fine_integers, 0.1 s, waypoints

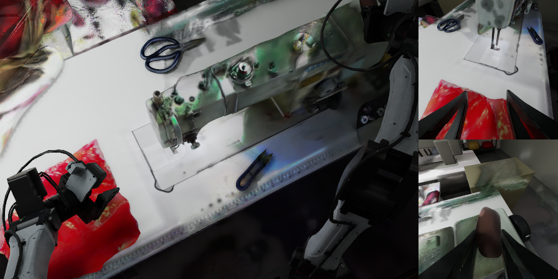R 415 -589 273, 80 -24 -55, -29 -96 -1, 37. L 373 86 91, 29 -76 -58, -93 -37 2, 60. Camera 35 -14 1053, 32 -15 -93, -43 -90 0
41548,-58880,27345,26258,-3975,14223,3739,37277,8642,9078,19994,-13357,10067,5965

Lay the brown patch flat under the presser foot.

39164,-57344,27293,26328,-4039,14159,3164,37251,8607,9116,19998,-13389,10005,5988
